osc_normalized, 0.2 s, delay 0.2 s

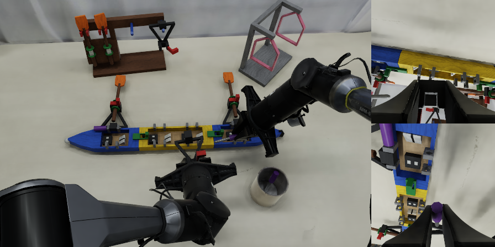R 325 -135 108, 0 45 -89, -97 -21 -11, 11. L 265 -27 85, 74 3 -68, -13 99 -10, 27. Camera -12 7 713, 52 -2 -85, -2 -100 2

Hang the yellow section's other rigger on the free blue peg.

[-0.059, -0.047, 0.058, -0.115, -0.090, 0.155, 1.00, 0.073, 0.041, 0.048, -0.143, 0.008, 0.158, 0.68]
